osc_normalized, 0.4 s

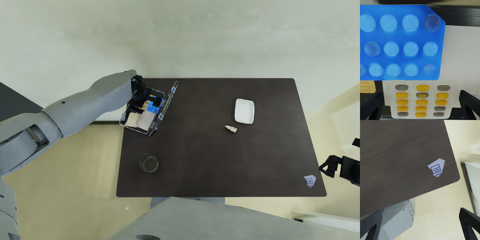R 279 -448 205, 9 -2 -100, -25 -97 0, 89. L 530 305 16, 0 0 -100, -98 19 0, 87. Base. Head 8 69. Camera 153 67 826, 37 5 -93, 13 -99 0

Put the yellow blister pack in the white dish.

[0.000, 0.000, 0.000, 0.000, 0.000, 0.000, -0.97, -0.004, 0.000, -0.001, 0.000, 0.000, 0.000, -0.73, 0.000, 0.000, 0.000, 0.000, 0.000]
